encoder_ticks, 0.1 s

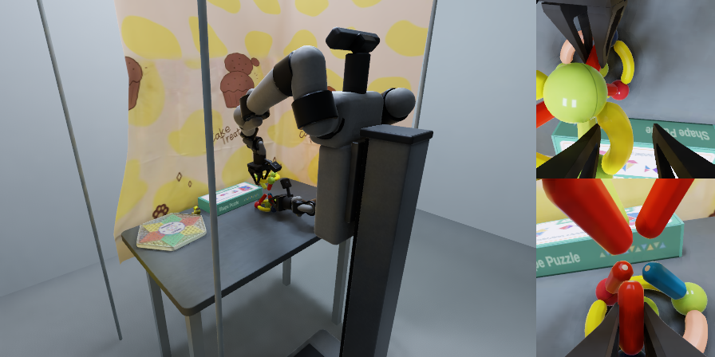R joints 25 19 -14 -100 13 -12 6, 467 -136 54, 98 11 -18, 9 -98 -15, 17. L joints -67 -10 -81 -38 -30 -35 -55, 491 -88 156, 4 -5 -100, -17 98 -6, 41. Camera -452 658 607, 72 -60 -34, -64 -77 0
2330,2265,1887,907,2200,1916,2113,17,1287,1939,1125,1620,1706,1652,1427,41

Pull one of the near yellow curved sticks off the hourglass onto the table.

2345,2245,1901,903,2187,1920,2102,0,1286,1939,1126,1619,1708,1654,1430,41
